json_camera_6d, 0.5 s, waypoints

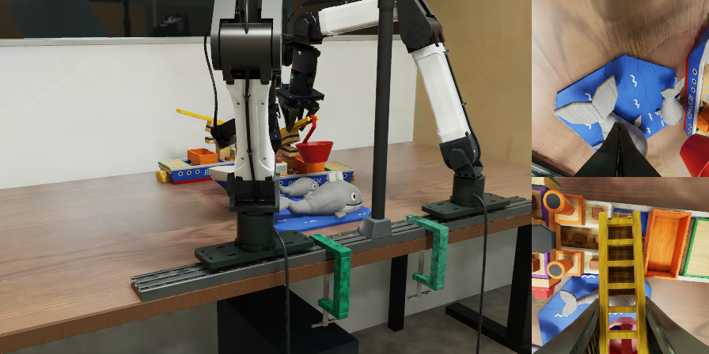R 72 -124 1358, -10 89 44, 87 -14 48, 32. L -5 -29 1132, 3 80 59, -7 -59 80, 0. Camera 379, 0 -97 -24
{"right": {"position": [0.072, -0.124, 1.358], "rotation": [-0.489, -0.433, 0.757, 0.866, -0.138, 0.481], "gripper": 0.032}, "left": {"position": [-0.005, -0.029, 1.132], "rotation": [-0.997, 0.067, -0.042, -0.074, -0.590, 0.804], "gripper": 0.000}}

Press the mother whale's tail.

{"right": {"position": [0.073, -0.122, 1.369], "rotation": [-0.634, -0.374, 0.677, 0.763, -0.162, 0.625], "gripper": 0.029}, "left": {"position": [-0.080, -0.050, 1.120], "rotation": [-0.973, 0.052, -0.226, -0.218, -0.541, 0.813], "gripper": 0.000}}
